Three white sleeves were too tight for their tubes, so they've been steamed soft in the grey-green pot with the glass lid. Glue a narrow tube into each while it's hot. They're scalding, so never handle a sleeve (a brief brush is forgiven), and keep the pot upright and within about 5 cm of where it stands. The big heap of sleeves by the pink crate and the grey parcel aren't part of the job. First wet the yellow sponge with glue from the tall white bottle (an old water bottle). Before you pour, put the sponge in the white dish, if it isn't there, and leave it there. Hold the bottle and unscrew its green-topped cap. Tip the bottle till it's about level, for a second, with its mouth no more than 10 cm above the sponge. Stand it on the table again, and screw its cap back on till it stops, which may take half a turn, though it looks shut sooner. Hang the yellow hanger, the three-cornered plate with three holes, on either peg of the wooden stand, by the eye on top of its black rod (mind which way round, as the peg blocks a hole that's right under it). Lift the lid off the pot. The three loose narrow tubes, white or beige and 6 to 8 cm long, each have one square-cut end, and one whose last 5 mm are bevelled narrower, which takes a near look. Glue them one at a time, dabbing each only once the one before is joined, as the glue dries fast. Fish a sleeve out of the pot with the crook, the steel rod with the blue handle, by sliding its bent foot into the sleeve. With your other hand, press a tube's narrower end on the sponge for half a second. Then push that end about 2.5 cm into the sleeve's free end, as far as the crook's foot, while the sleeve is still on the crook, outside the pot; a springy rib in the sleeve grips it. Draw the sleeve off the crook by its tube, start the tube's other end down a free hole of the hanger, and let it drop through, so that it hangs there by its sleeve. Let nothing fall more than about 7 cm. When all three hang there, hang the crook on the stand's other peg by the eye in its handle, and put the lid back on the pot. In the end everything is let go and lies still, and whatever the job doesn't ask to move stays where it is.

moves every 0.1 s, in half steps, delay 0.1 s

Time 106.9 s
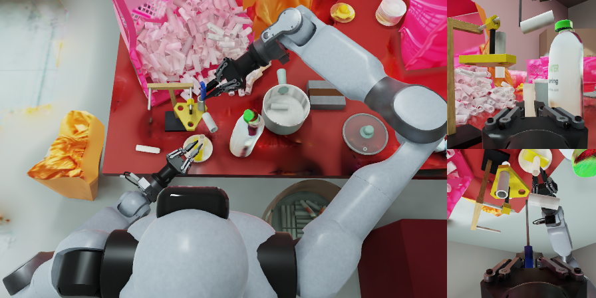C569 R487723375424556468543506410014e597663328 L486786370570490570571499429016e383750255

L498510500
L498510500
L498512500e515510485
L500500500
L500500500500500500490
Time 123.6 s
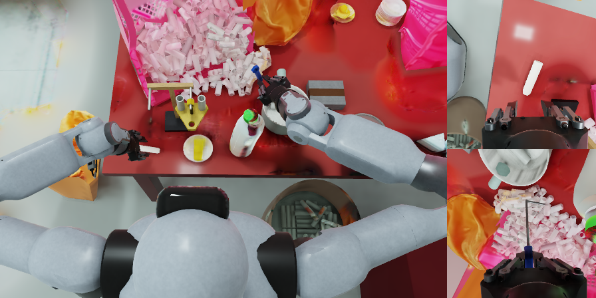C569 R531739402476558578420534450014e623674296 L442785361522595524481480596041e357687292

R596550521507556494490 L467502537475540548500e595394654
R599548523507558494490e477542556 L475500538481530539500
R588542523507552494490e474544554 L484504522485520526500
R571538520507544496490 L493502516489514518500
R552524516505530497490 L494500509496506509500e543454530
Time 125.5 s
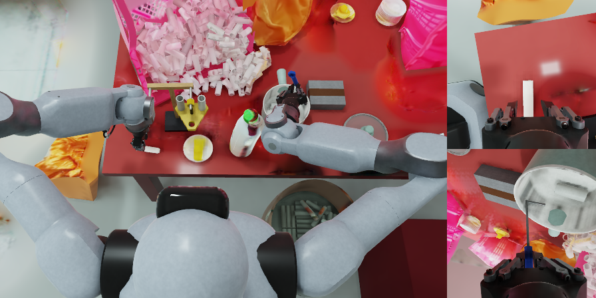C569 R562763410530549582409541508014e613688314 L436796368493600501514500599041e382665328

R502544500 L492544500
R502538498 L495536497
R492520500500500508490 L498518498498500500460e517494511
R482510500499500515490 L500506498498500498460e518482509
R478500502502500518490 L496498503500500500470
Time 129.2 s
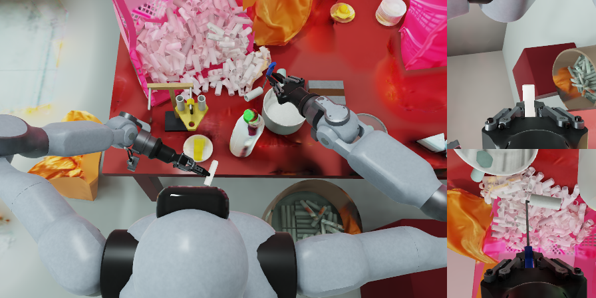C569 R533735403449541576419507442014e629685279 L495775335590527466477596517016e376689325

R446472486506456499490 L525466523449462480490
R448470486504456499490e493510528 L518472527447462480490e496524493
R450470486504456499490e491510537 L513476526445464481490e499522494
R451474481502456498490 L504486528445466483490
R451474481501456496490 L498490531445466483490
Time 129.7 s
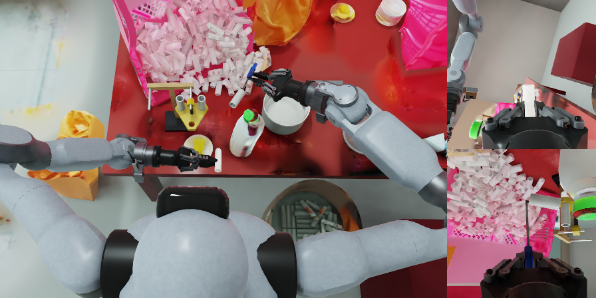C569 R518729396422539550450510414014e627685285 L501766344600500494498594465016e375697323

R454470483501456494490 L489498537445466483490
R455472481500456492490 L485504536445466481490
R457472480500458490490 L479512537445466481490
R457472478498458488490 L477516535445466481490
R458474476497458486490e457490578 L470524535445466479490
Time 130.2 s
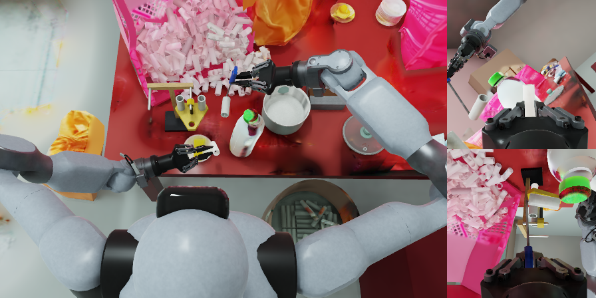C569 R505723388412545514490510401014e621683301 L497766356595489529529565429016e374703320

R459476478497458486490e451490579 L466530532445466479490e489534474
R463476481498464488490 L461542530447466478490e487538468
R471480486500468490490 L459542531448466476490
R480484490501478494490 L461550528449468478490
R485492495499486494490 L461552528450468477490
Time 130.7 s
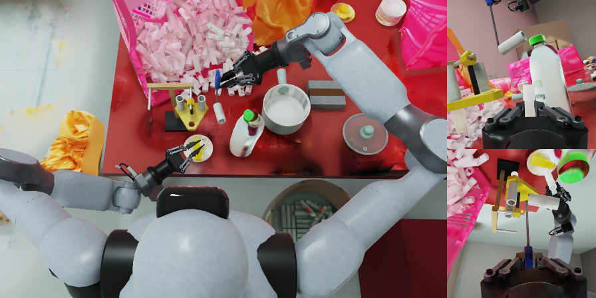C569 R496718381418554484524507403014e610679318 L488776366579494561561518423016e372711314

R496496499499494496490 L475540517472480485490e484546444
L493528504493494495490
L495518505
L496506503e498510490
Le498506488
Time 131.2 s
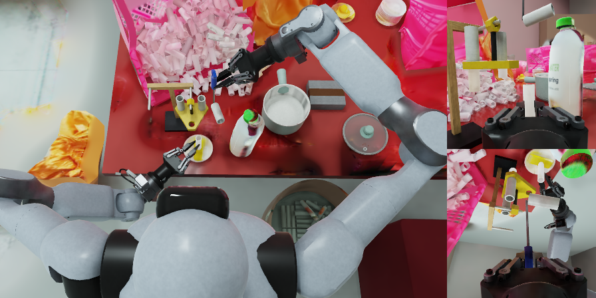C569 R494717380419556480529507404014e607678321 L484784369571500570570500429016e369718305

L496502501
hold
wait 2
L498506500
L498508502
L500508502
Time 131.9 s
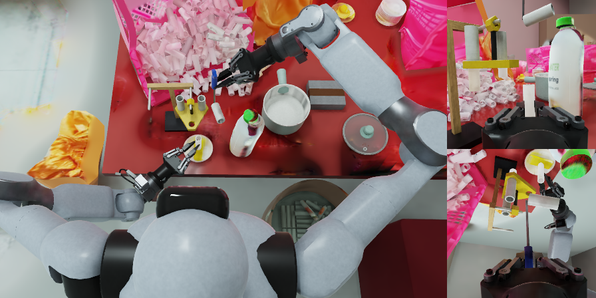C569 R495717381419556480528507404014e607678321 L484785369571500570570501429016e369720303

L500506500e497518474
L500506500e493522467
L496508501
L498508502
L498508500
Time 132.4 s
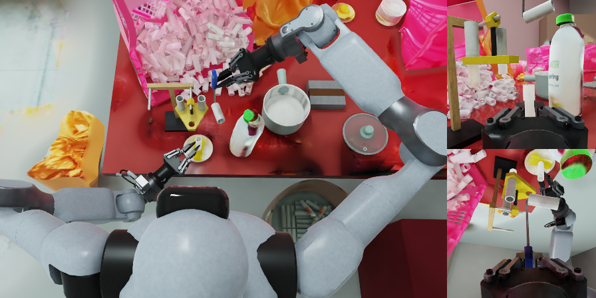C569 R495717381419556480528507404014e607678321 L484787369571500571571500429016e369723300

L500508500e498516478
L500508500e498520472
L496510501
L496510501
L496512501
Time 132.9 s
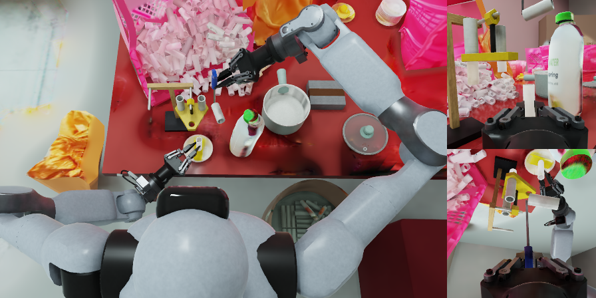C569 R495717381419556480528507404014e607678321 L484788369571499570570500429016e369725297

L500500500
L500500500500500500490
L500500500
hold
hold
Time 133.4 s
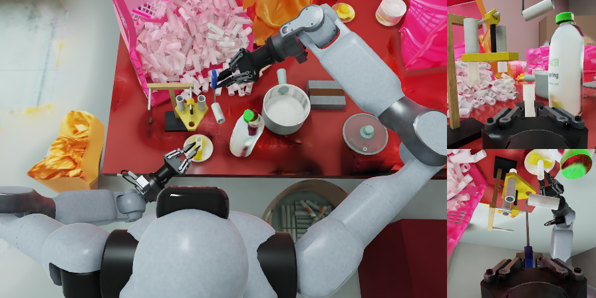C569 R495717381419556480528507404014e607678321 L484788369571499570570500429016e369725296

hold
L500486498
L500470498
L506440491511502506490
L514416481523502514490e474482460
L523408465539504523490e476490454
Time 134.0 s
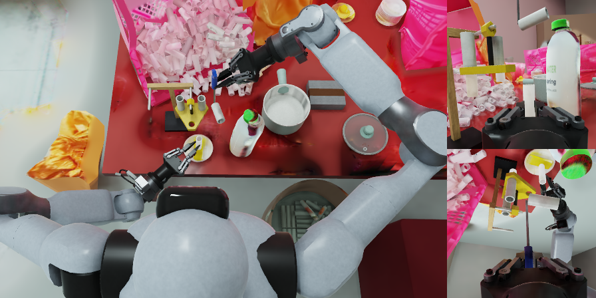C569 R495717381419556480528507404014e607678321 L485781368572498569569507428016e366722295

L529412453551506528490
L535418452555508530490
L538418457557510529490
L540418465558512525490
L541416473560516523490e497494495
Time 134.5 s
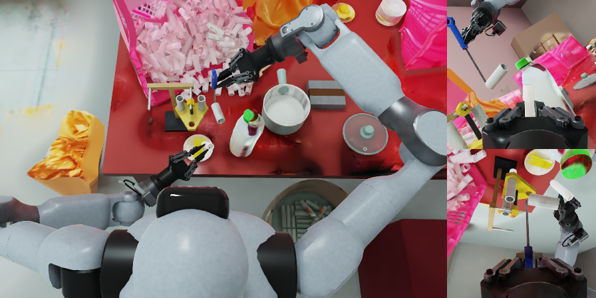C569 R495717381419556480528507404014e607678321 L494761356579487560555557439016e363719289

L543418483559518521490e498496502
L545422489559520521490
L547422490561522520490
L549418492561524518490
L529446510539514510490
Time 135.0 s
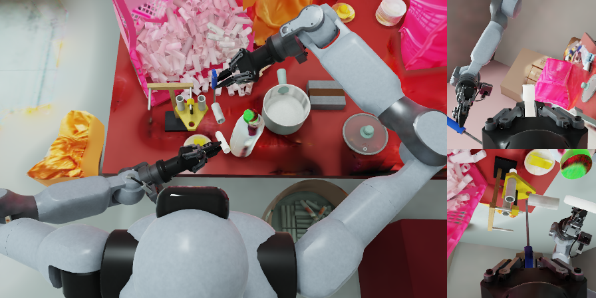C569 R495717381419556480528507404014e607678321 L507740350593479530529593476016e363717292

L505472525517506505490e504502509
L497496517e502504498
L498496509
hold
hold
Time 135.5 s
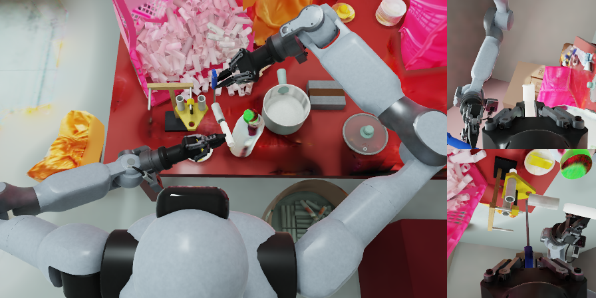C569 R495717381419556480528507404014e607678321 L507737353594478527527595482016e363717294

hold
L498502498498498498490
L496506499496498499490
L493506506
L493506514
L493504518
L493500518
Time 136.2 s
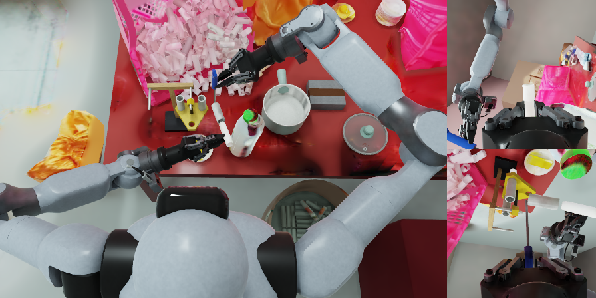C569 R495717381419556480528507404014e607678321 L506739354594479527527594481016e363717294

L495496517
L493494518
L493494518
L494498520
L494502522
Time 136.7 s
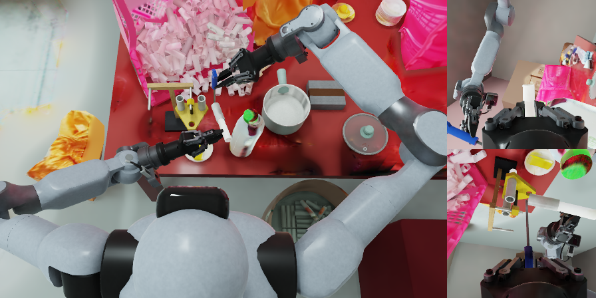C569 R495717381419556480528507404014e607678321 L505738357594478527527594480016e364717295

L493504524
L492504522
L492502522
L495500515
L496498509
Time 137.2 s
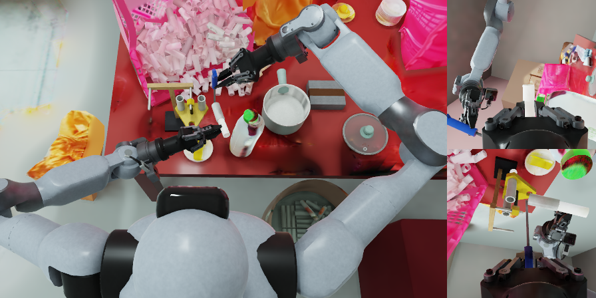C569 R495717381419556480528507404014e607678321 L504740361594479527527594481016e365718296

L497496505
L497496505
L499496504
L499498504
L499498504
L499498504
L499498504
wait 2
L502496491
L506492480
L511488463
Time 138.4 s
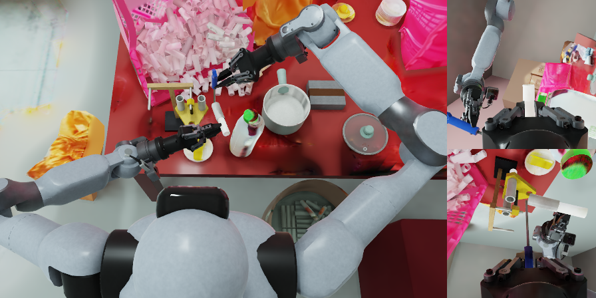C569 R495717381419556480528507404014e607678321 L504739362593478528528594481016e364717296

L516488450
L519488443
L519488443
L516490450
L514494456
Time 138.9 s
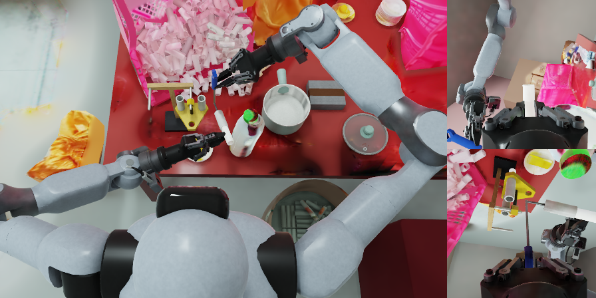C569 R495717380419556480529507404014e607678321 L507735353593478529528594482016e363716293

L509498472
L507500482
L504502489e500506492
L502502489e500506492
L502500489
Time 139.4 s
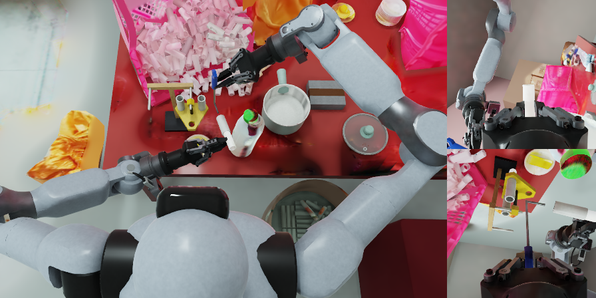C569 R495717381419556480528507404014e607678321 L508735349593478529528594481016e362716292

L504500491
L503502493
L501502496
hold
hold
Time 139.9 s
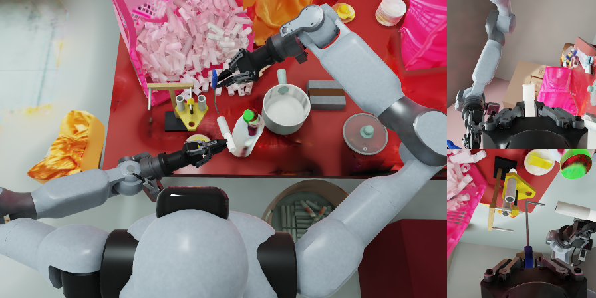C569 R495717381419556480528507404014e607678321 L508735348594478528527594481016e362716291

hold
L494498501511496506490
L489496504523492512490
L477492509539486519490
L471490510552484524490
L467488511556482525490
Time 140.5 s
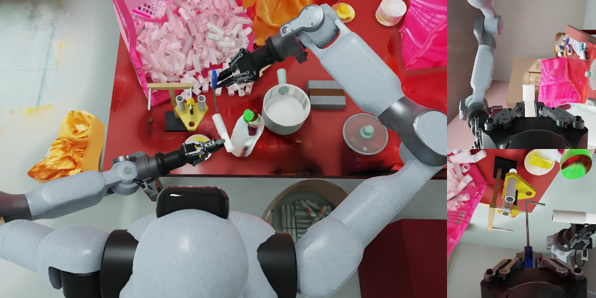C569 R495717381419556480528507404014e607678321 L506735349594483530517598503016e360713289

L468486513556482525490
L467488511554482526490
L468488513554482526490
L466494513554484526490e488480470
L464500515555484528490e490484471
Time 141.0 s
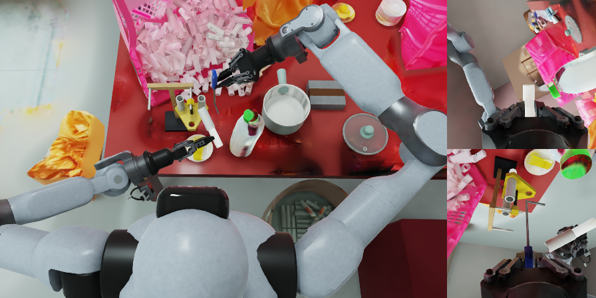C569 R495717381419556480528507404014e607678321 L498733351592488537490585552016e356705283

L460514523553482528490
L460518524555482528490
L455530530553484530490
L451540532551484530490
L446550537552482532490
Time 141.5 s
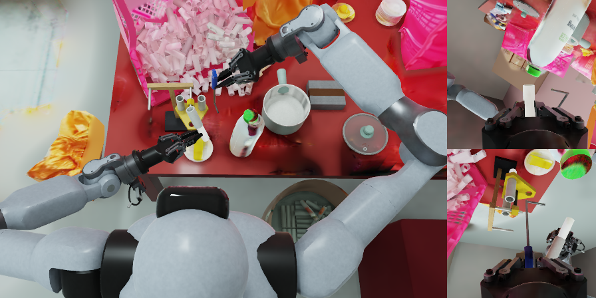C569 R495717381419556480528507404014e607678321 L488737357589491545463543582016e354702278

L444558538552484532490
L443562540552484532490e504522489
L444564544552484532490e506532489
L461558549544486528490
L478552553540486525490
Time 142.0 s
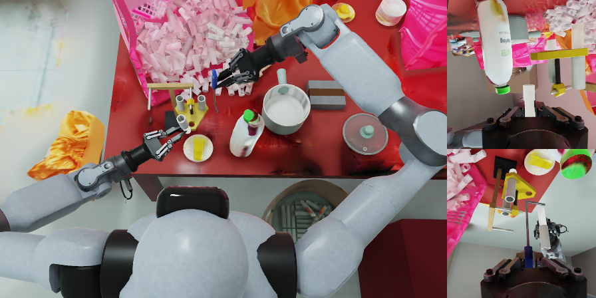C569 R495717381419556480528507404014e607678321 L476751366585493552447488584016e355706277

L507530544523492512490
L525514534505498503490
L530504525e517540503
L523500522e516538497
L511502512
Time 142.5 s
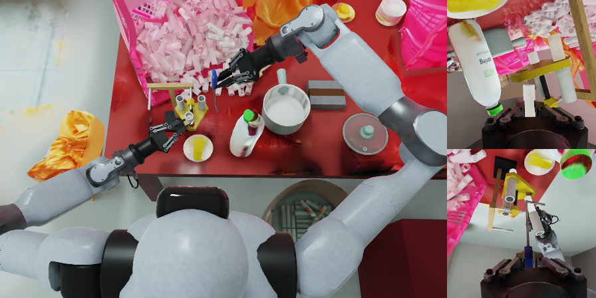C569 R495717381419556480528507404014e607678321 L479757375583493555445473579016e359716280

L501502504
hold
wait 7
L499504494
L498506490
L499510494
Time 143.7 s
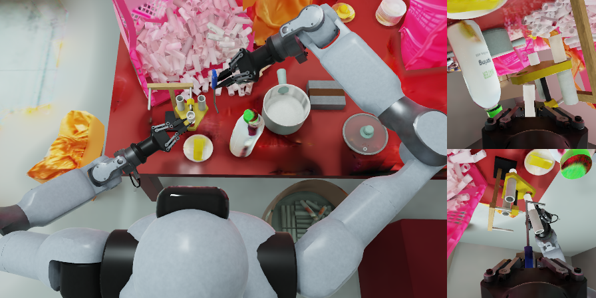C569 R495717381419556480528507404014e607678321 L480757375583493555445473579016e360718279

L499510496
L500510500
L502510500e505516487
L502510500492498500490e503514485
L500510500485498499490
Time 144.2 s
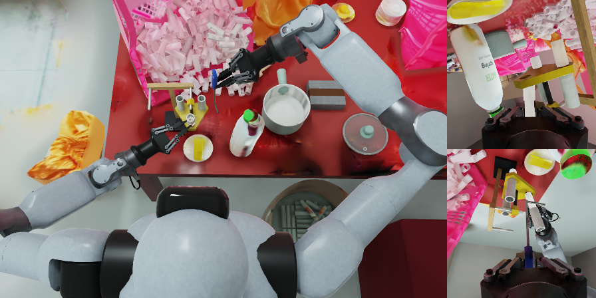C569 R495717381419556480528507404014e607678321 L480760375583493555445473579016e360719278

L500504502479500498490
L501506504473500499490
L503502505478500500490
L505502503482500500490e498498492
L502500502489500498490e500504492
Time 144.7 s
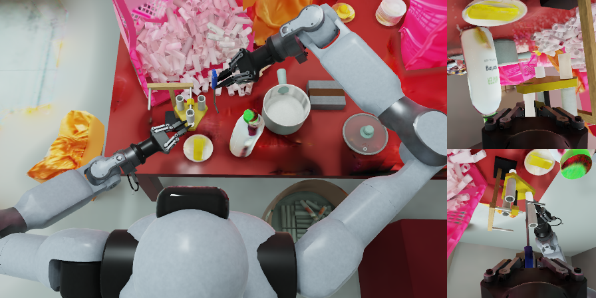C569 R495717381419556480528507404014e607678321 L479762376583504556445489582016e359718277

hold
L504498499
L504498499
hold
hold
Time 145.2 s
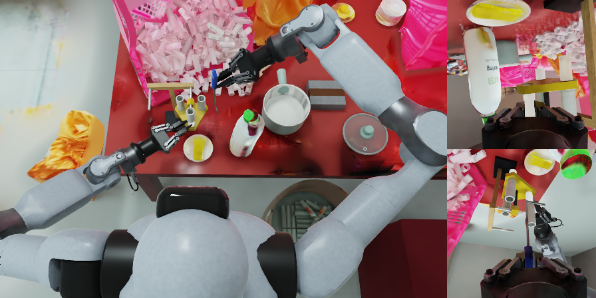C569 R495717381419556480528507404014e607678321 L480762376583505556444492583016e359718276

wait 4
L500500500500500500527
L500500500500500500527
L500500502500500500523
L500500502500500500507
L491500498
L484498491
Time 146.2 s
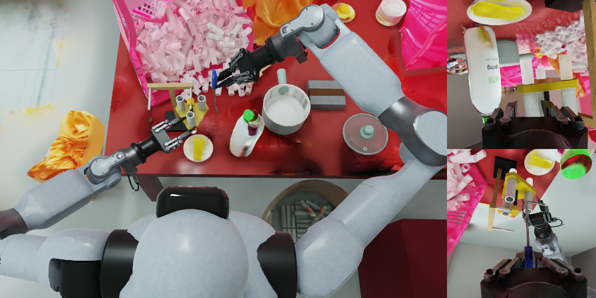C569 R495717381419556480528507404014e607678321 L480762376583505556444492583041e359718276

L472498483
L467496476
L467498476e486472472
L473498479e490478473
L481498486
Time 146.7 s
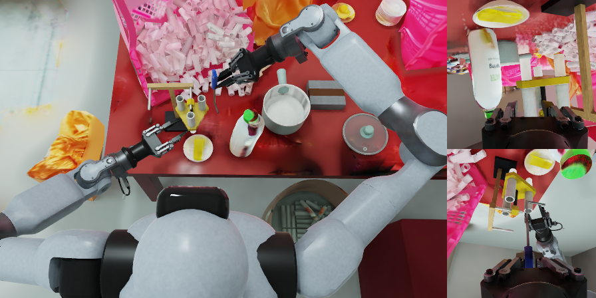C569 R495717381419556480528507404014e607678321 L473761371583505556444492583041e356712273

L485498489
L493500493
L497500496
hold
hold
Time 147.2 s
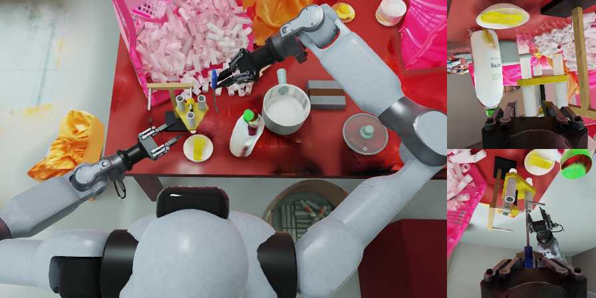C569 R495717381419556480528507404014e607678321 L471761370583505556444492583041e355709271

L505476505482500493500
L512454508466500484500
L523410514445500472500
L532390516427500464500
L536378515425500460500
L535388511425500460500
